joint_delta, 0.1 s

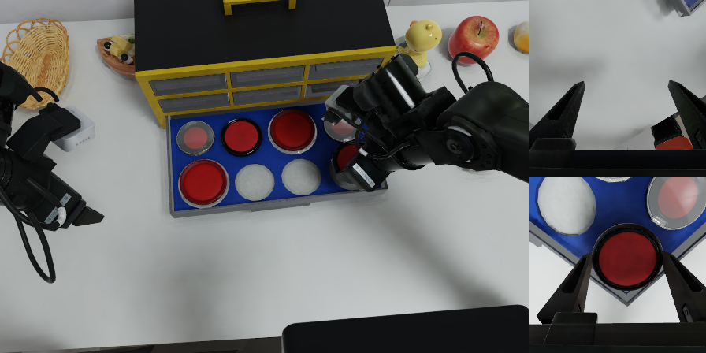R joints 37 108 -80 40 2 -7, 302 -106 69, 25 25 -94, 70 -72 0, 68. L joints -6 94 -86 73 -6 34, 248 292 135, 12 -12 -99, -65 -76 2, 84. Camera 74 50 656, 34 -2 -94, -7 -100 0

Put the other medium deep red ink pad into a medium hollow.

R502508537462495504485 L500500500500500500499
